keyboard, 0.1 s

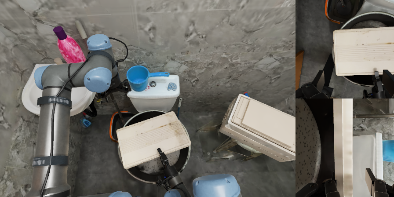R 34 1016 180, -43 21 88, -6 -98 20, 44. L -174 656 364, 0 99 -14, 96 4 27, 88. Camera 1649, -3 87 48, 100 4 0

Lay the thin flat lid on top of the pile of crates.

R> r1 x40
